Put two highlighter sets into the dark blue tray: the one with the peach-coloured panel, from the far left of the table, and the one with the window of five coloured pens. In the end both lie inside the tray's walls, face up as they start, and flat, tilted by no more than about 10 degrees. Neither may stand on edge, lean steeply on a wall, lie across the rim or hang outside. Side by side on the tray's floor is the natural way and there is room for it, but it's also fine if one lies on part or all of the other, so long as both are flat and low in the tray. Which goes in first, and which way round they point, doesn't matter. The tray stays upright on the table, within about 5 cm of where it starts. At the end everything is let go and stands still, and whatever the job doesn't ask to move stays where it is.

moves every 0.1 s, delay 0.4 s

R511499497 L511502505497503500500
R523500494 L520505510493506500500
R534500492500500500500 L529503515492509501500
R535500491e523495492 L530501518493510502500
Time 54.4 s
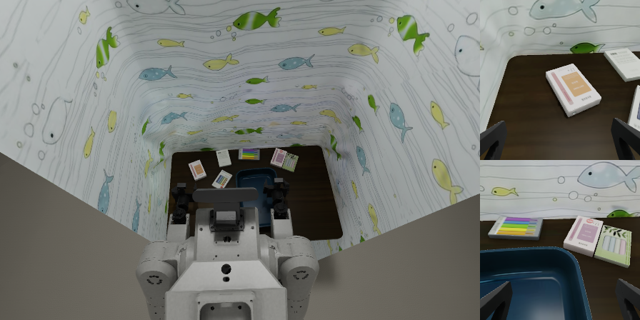C562 R552822391498535594600500502089e549813231 L432826384500537593600498500089e438812226

R530500492 L526502516494509502500
R528500492499499499500 L526505515493509501500
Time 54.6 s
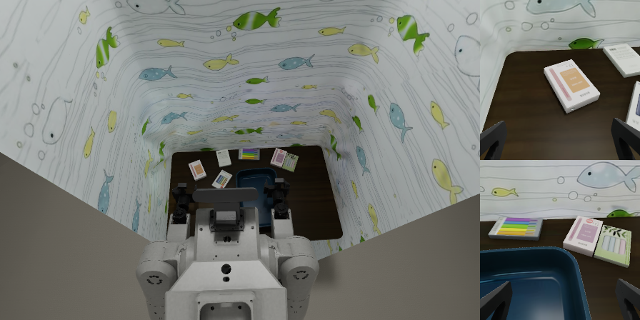C562 R554822390497535594600501502089e550813231 L435828384502541591600498498089e437812227

R528500492 L528506515493510502500
R528501492 L527504516494510502500
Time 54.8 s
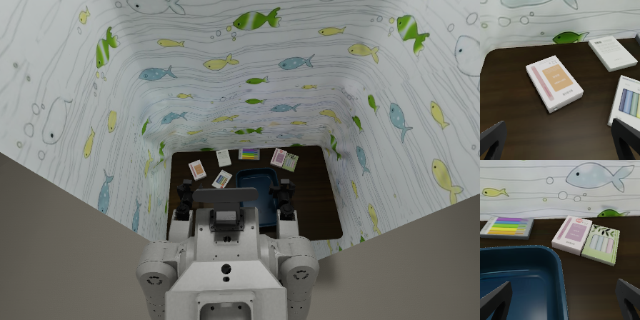C562 R561821389498535594600501502089e554812230 L442828387508546588600499491089e435814231

R516502495 L526504516495510502500
R504503499 L527506516495510503500
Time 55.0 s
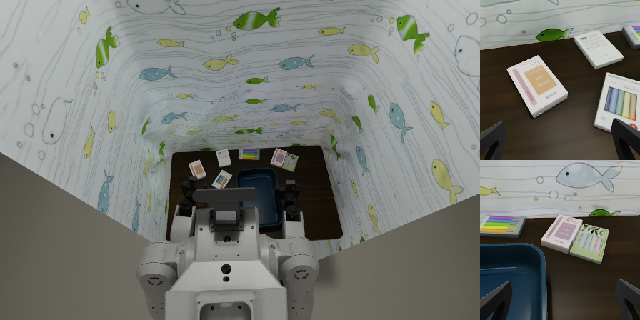C562 R567821387497535594600500503089e558811228 L448829390514551585599499484089e433816237

R498503500 L527506515495510503500
R499502500 L525510516496509502500
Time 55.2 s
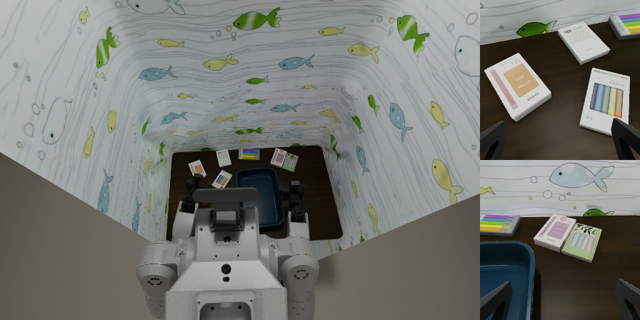C562 R573820386497535594600500503089e561810228 L455831392520556581597499477089e430817242

R500502500 L522514517496508502500
R500502500 L520517515496508503500
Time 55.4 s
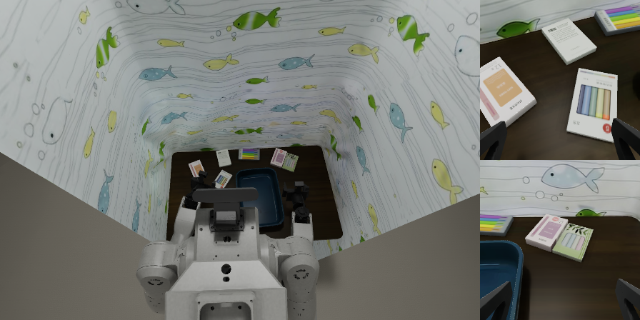C562 R576820385498535594600499503089e563810227 L461832394525559577595499470089e428819248

L513510513498505502500
L506510512499502501500
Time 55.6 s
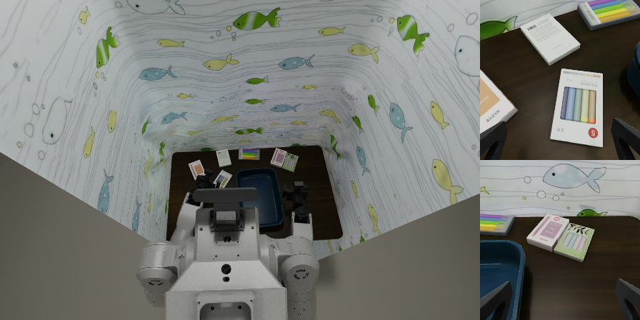C562 R576820385497535594600499503089e563809227 L467834397530563572593499462089e426820254

L505513509498501501500
L503514509
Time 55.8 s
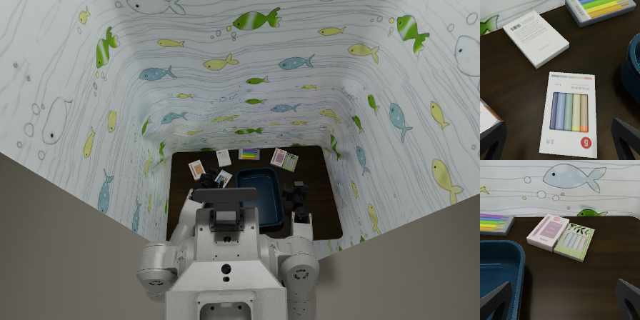C562 R576820385497535594600499503089e563809227 L472838399533565568590499456089e424820259

L504509508
L503506507500501500500e498500509
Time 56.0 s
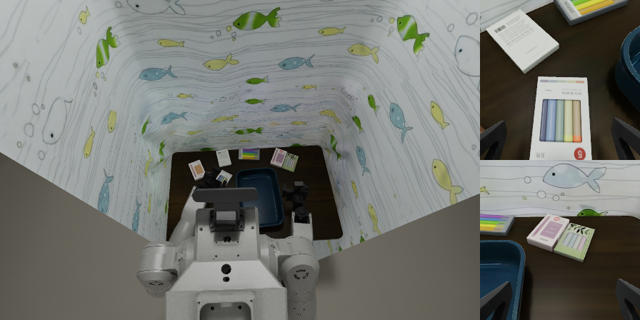C562 R576820385497535594600499503089e563809227 L476840401535567566588500453089e423820263

L503506506e497500509
L503505506
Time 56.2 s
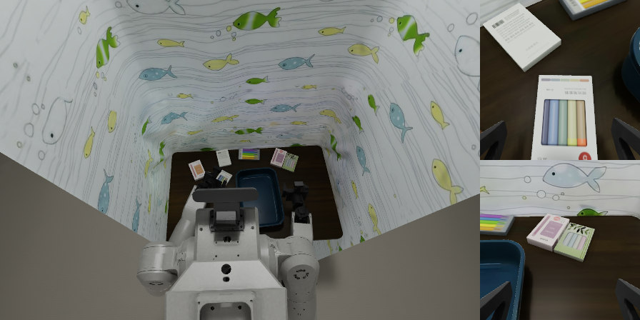C562 R576820385497535594600499503089e563809227 L475843402534568565588501453089e423821265

L500505506499500500500
L500505506
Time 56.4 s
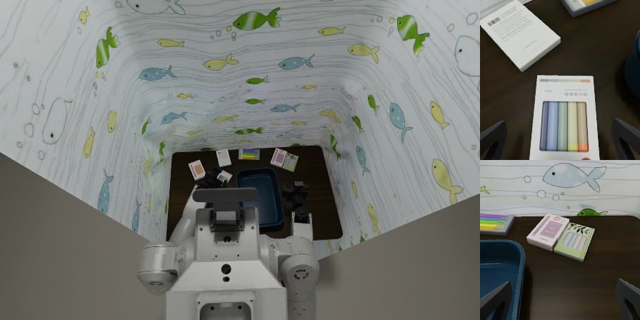C562 R576820385497535594600499503089e563809227 L476845403534569564588501452089e424821266

L500503507
L499501505
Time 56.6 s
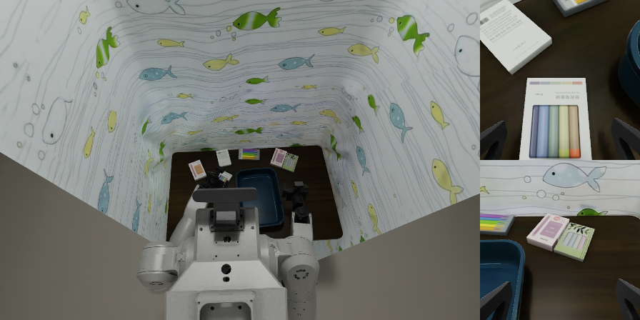C562 R576820385497535594600499503089e563809227 L479847403536569563587500450089e423821267

L499500503
L499499503
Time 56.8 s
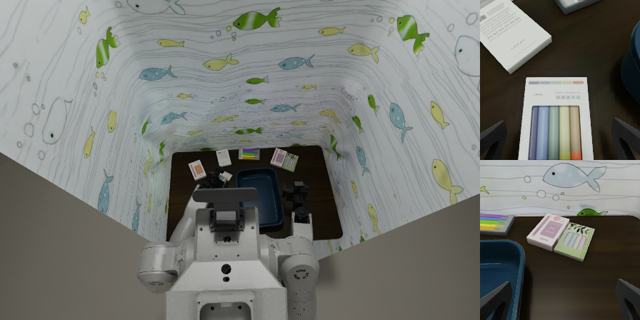C562 R576820385497535594600499503089e563809227 L479848404536569563587500451089e423821268

L499499503
L499499502
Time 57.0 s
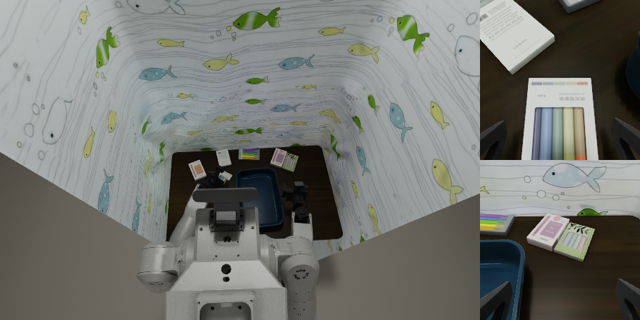C562 R576820385497535594600499503089e563809227 L478849405535570563587501451089e423821269

hold
hold
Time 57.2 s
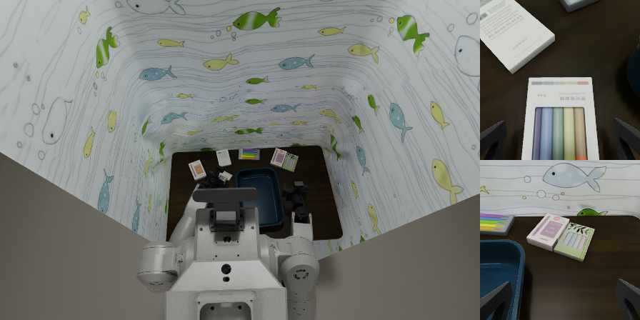C562 R576820385497535594600499503089e563809227 L478849405535570563587500451089e423821269

L503505503
L505510504
L505512504
L504510503
L503505501
L501504501
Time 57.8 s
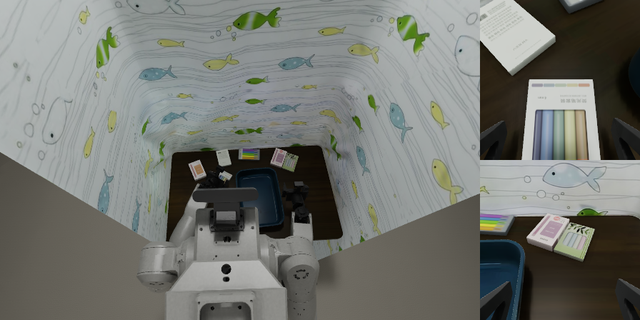C562 R576820385497535594600499503089e563809227 L478850406535569563587500451089e424821270

L501506501
L501508502
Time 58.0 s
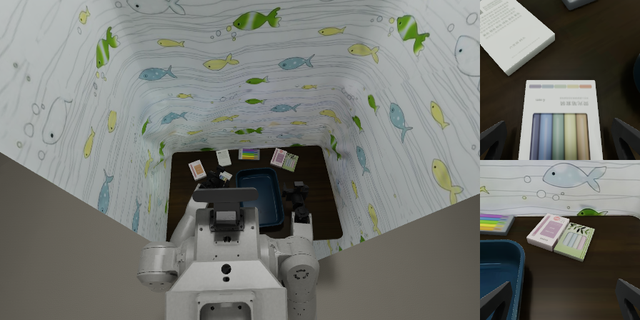C562 R576820385497535594600499503089e563809227 L479852406536569563587500451089e425821270

L502508501
L502506501
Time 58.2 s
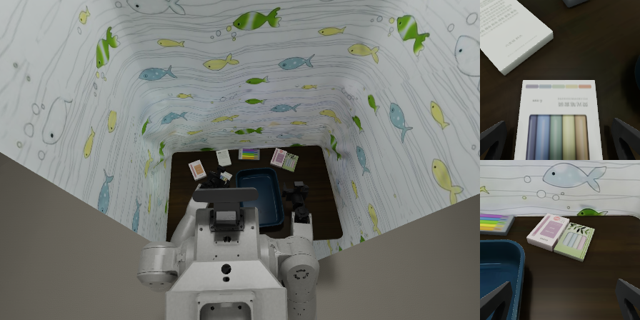C562 R576820385497535594600499503089e563809227 L480853407536569563587499451089e425821270

L501503501
hold
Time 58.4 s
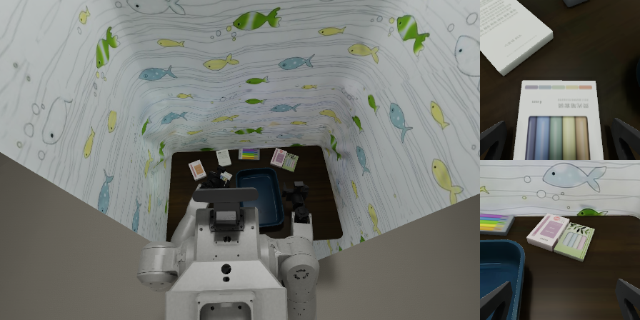C562 R576820385497535594600499503089e563809227 L480854407536569563587499451089e425821271

hold
hold
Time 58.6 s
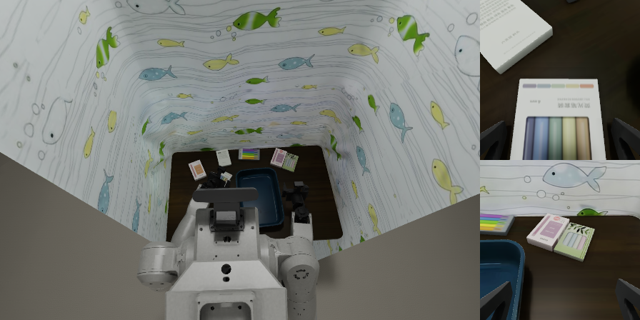C562 R576820385497535594600499503089e563809227 L480856407536569563587499451089e426821271

hold
L500500500500500501470
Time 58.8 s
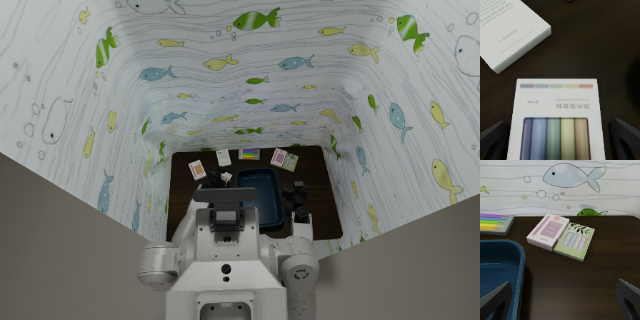C562 R576820385497535594600499503089e563809227 L481856407536569563587499451089e426821271

L500500500500500500470
L500500499499500500484
L500500499499500500485
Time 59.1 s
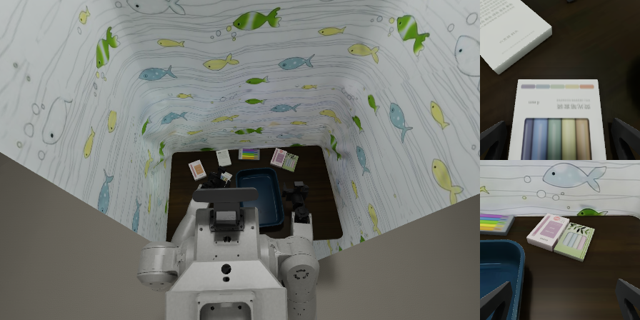C562 R576820385497535594600499503089e563809227 L480856407536569563587500451089e426821271

L500500500500500500485
L500500500500500500485
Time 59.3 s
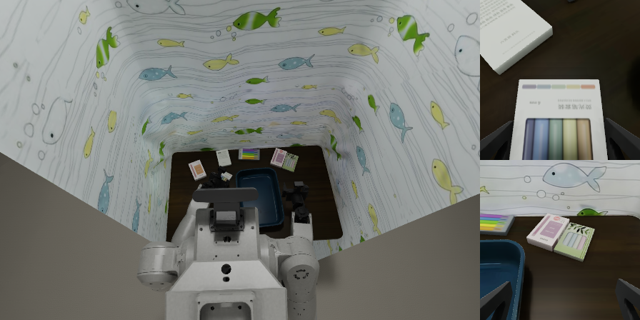C562 R576820385497535594600499503089e563809227 L480856407535569563587500451075e426821271

L500491500
L501481500
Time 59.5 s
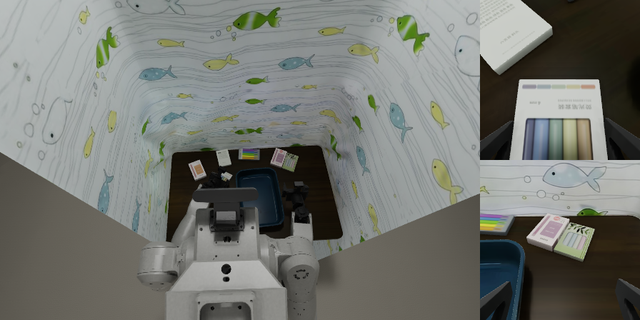C562 R576820385497535594600499503089e563809227 L480856407535569563587500451075e426821271

L502468501501501500490
L505455505503502499490
L507452508505504497490
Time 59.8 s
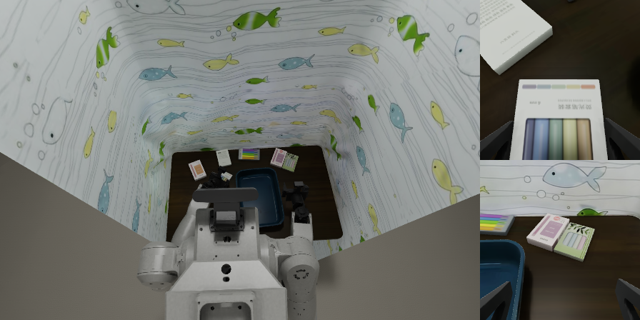C562 R576820385497535594600499503089e563809227 L480856407535570563587500451075e426821271

L507455509507505496490
L503475505504503498490
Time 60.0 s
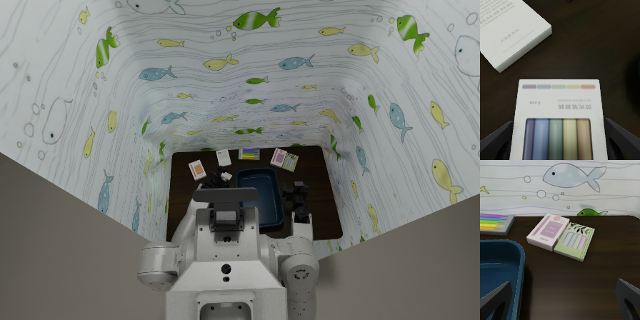C562 R576820385497535594600499503089e563809227 L480853407534571562587500451075e426821271

L500491502
hold
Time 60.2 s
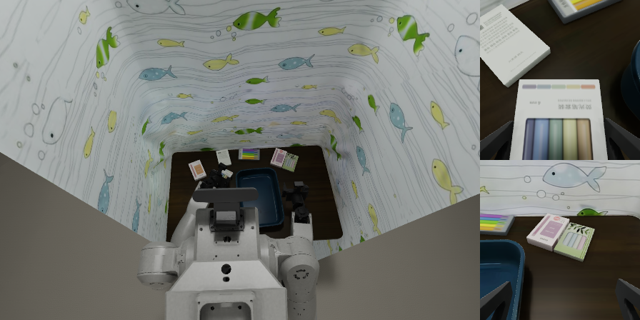C562 R576820385497535594600499503089e563809227 L482844408536569563586500450075e425821273

hold
hold
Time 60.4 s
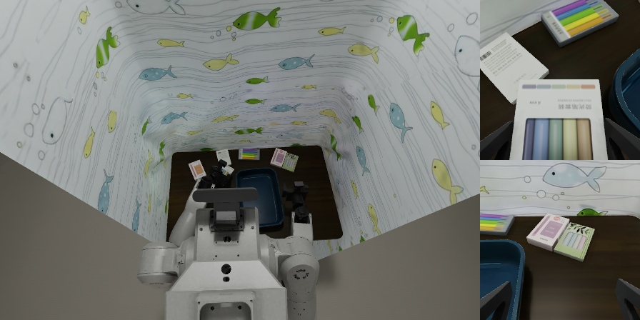C562 R576820385497535594600499503089e563809227 L483836409540565564585500447075e424821275

L511499491500503500490
L523497483501506500490
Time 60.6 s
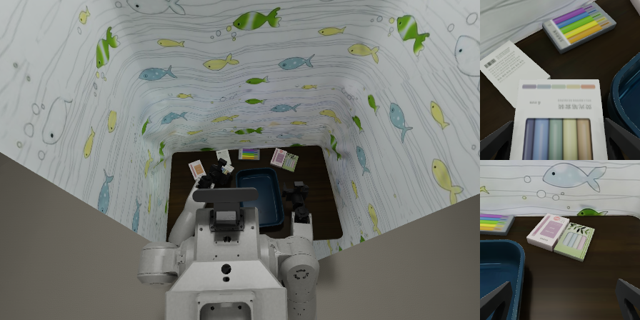C562 R576820385497535594600499503089e563809227 L483835410540565565585501447075e423821276

L530497476501509499490
L528494476501509499490
L525496477501508500490
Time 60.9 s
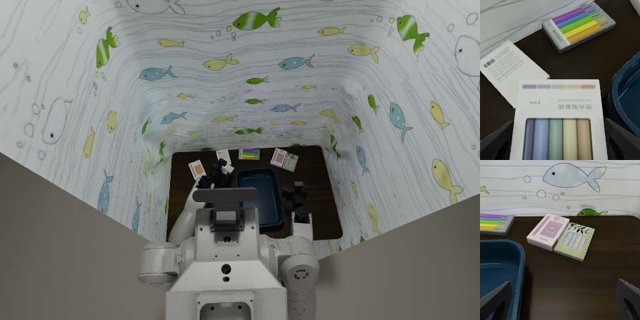C562 R576820385497535594600499503089e563809227 L484835409540565565585500447075e423821275

L515498485501505500490
L517498484500506500490
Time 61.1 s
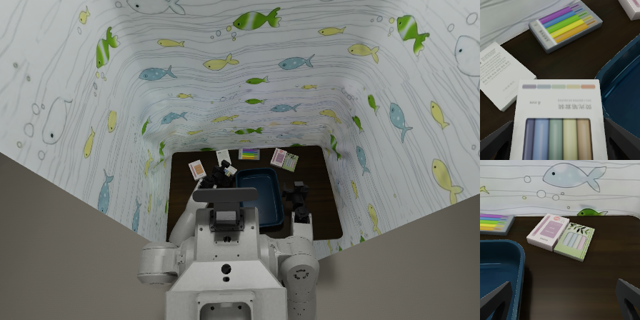C562 R576820385497535594600499503089e563809227 L489834406544565562582500442075e423821275

L523498478500508500490
L525496477501509500490
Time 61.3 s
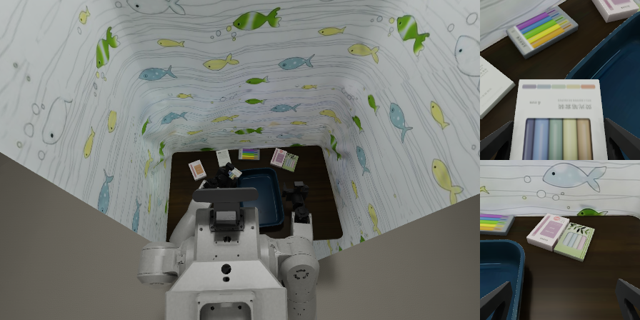C562 R576820385497535594600499503089e563809227 L495833401549564560578500437075e422821274

L518497483501506499490
L516498485501506500490
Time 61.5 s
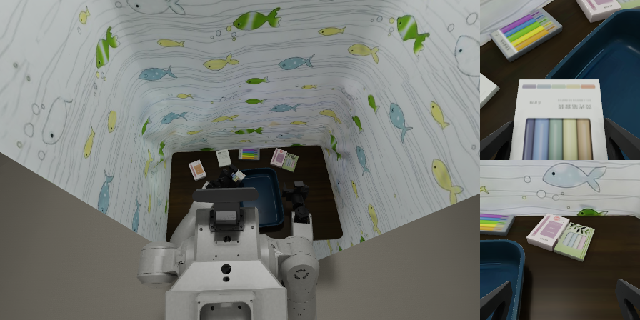C562 R576820385497535594600499503089e563809227 L500833398551564558575500434075e421820274

L520498480501509500490
L524497476502511500490
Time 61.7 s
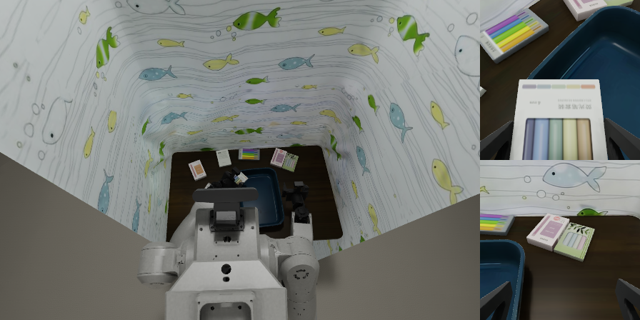C562 R576820385497535594600499503089e563809227 L504833393555564554571499430075e420820273

L517497483501507499490
L514498485501507500490
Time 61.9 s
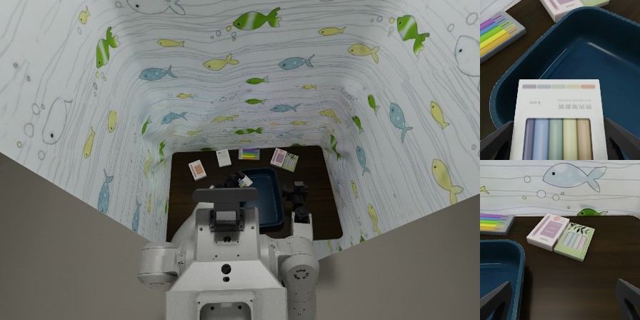C562 R576820385497535594600499503089e563809227 L509833389558563551567499426075e420820273

L518499479501510500490
L522498475502513499490
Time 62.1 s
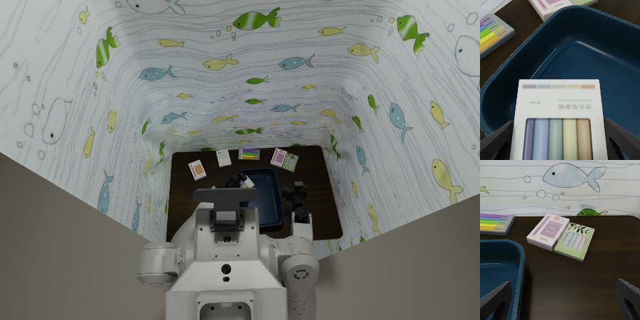C562 R576820385497535594600499503089e563809227 L513833385561563548562499422075e418820273

L514499484501508499490
L512501485501507500490
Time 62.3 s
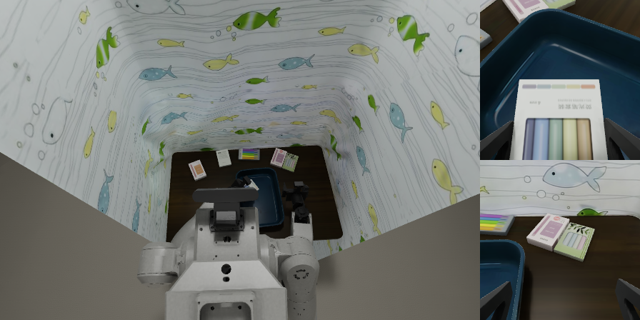C562 R576820385497535594600499503089e563809227 L518833381564563544557499418075e417820274

L516503478501511500490
L519504476501513500490
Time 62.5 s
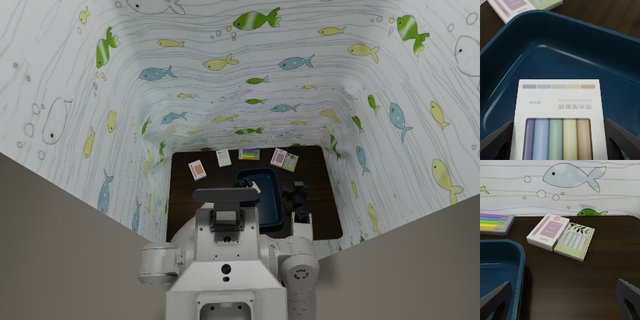C562 R576820385497535594600499503089e563809227 L522833376567562539551499414075e416819275

L519510477500512502490
L519514481500511503490
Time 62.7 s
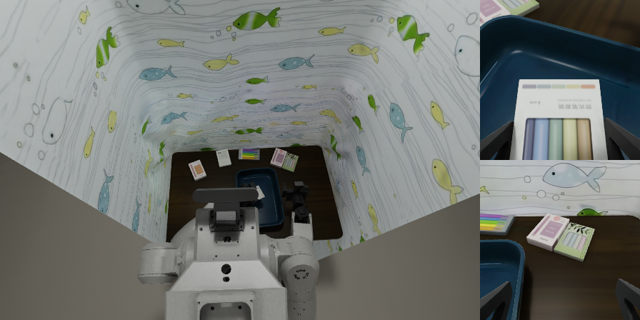C562 R576820385497535594600499503089e563809227 L526833372571562535545499411075e415819276

L520518481500511503490
L511510490501506501490
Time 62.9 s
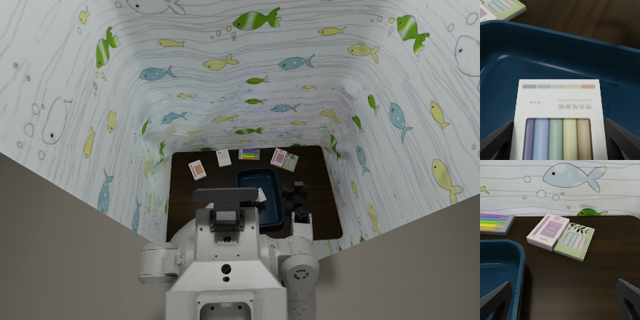C562 R576820385497535594600499503089e563809227 L529833367573561529537499407075e413819277

L506515500501501503490
L505523503500500504490
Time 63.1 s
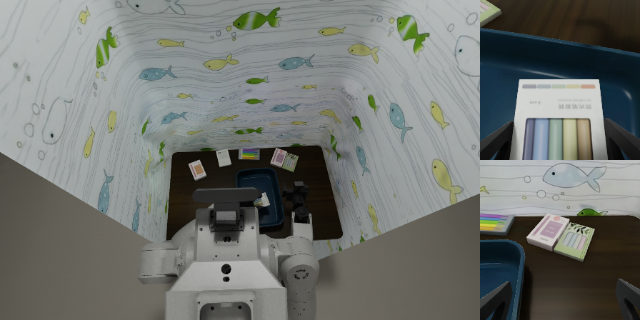C562 R576820385497535594600499503089e563809227 L534835362575562522529499404075e413818280

L506522502500500504490
L506519500500500503490
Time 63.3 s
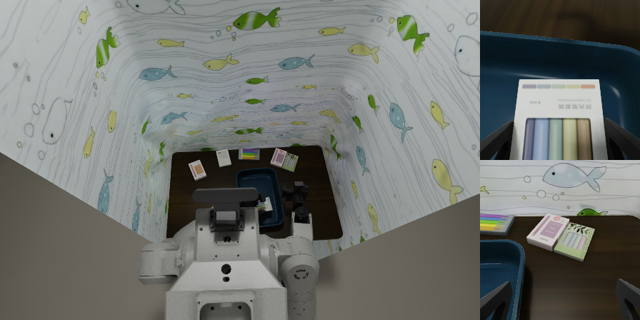C562 R576820385497535594600499503089e563809227 L538839357575564516522499402075e413818282

L505515501500500502490
L504508502
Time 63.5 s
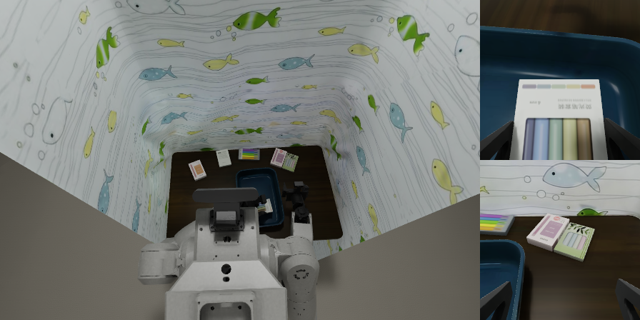C562 R576820385497535594600499503089e563809227 L538842357574566516521500402075e413818283

L503506503500500501490
L502506502
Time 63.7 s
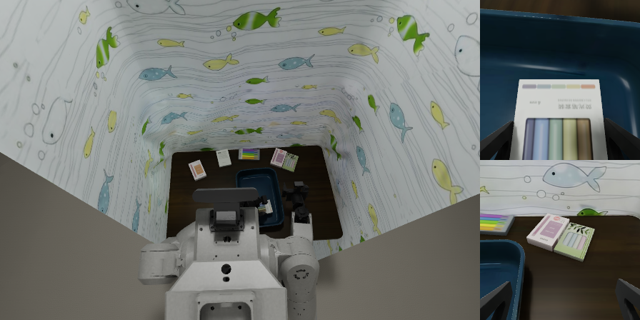C562 R576820385497535594600499503089e563809227 L539848358572568515521499402075e415818283

L502506501e506502496
L501507501e506502494
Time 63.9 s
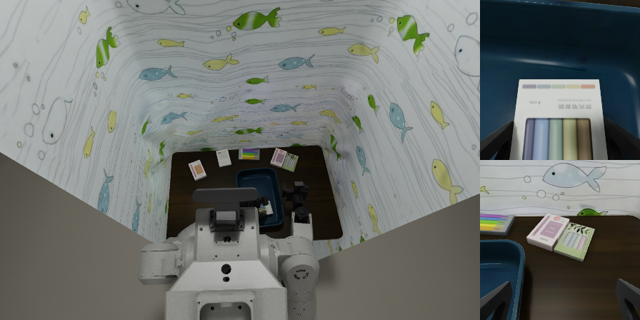C562 R576820385497535594600499503089e563809227 L539851357571569515521499402075e416819283

L503508498
L502509497
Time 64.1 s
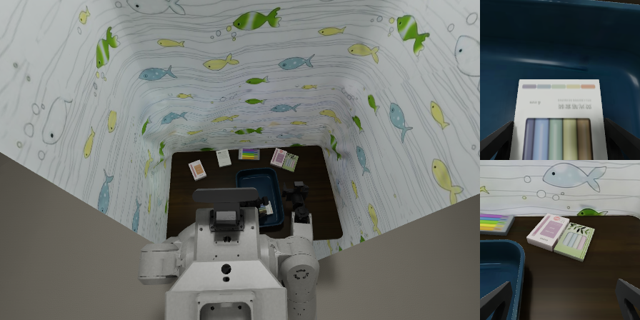C562 R576820385497535594600499503089e563809227 L540852358571569515521499402075e416819284

L501505499
hold
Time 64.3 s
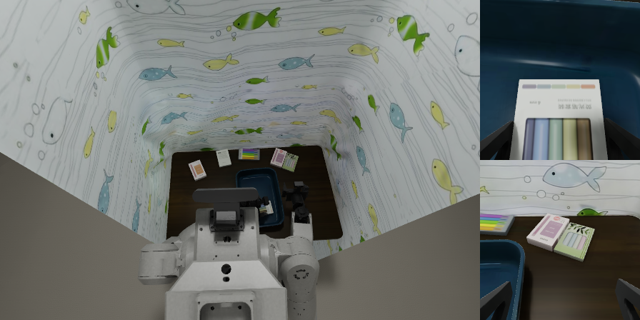C562 R576820385497535594600499503089e563809227 L540853359570569516521501402075e417819284

hold
hold
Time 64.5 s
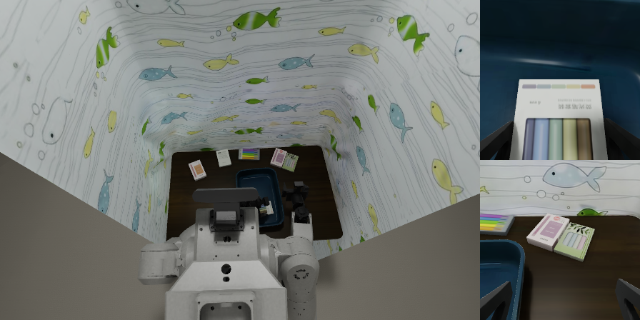C562 R576820385497535594600499503089e563809227 L541854358570569515521500402075e418819283

hold
L501500499500500501517
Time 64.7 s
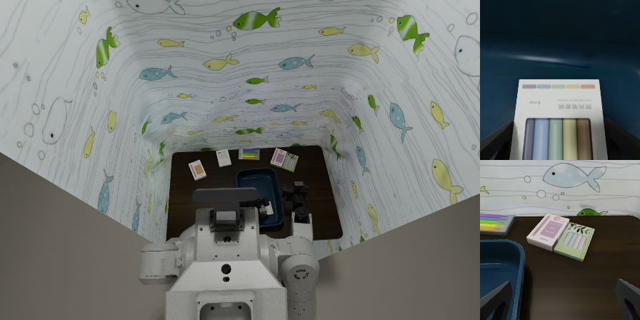C562 R576820385497535594600499503089e563809227 L541855358570570515521500402075e418819283

L500500499500500501517
L500500500500500500513
hold
